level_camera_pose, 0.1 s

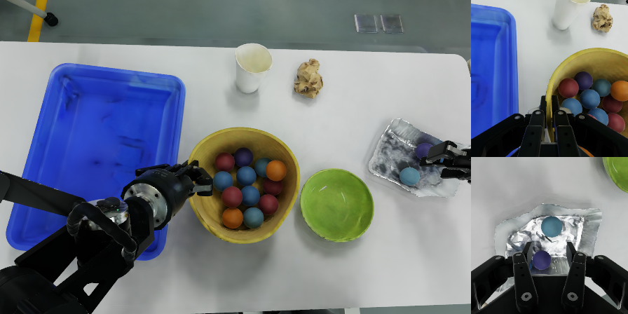R 461 631 190, -16 97 19, -90 -22 37, 52. L -32 571 162, 30 78 55, 95 -26 -17, 9. Camera 714, 8 95 30, 100 -8 0
R615658297484597519410478537052 L492643291530578555595474483009

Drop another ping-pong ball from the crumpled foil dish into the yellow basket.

R612664296483597518409478534052 L492643291531578555595474483000
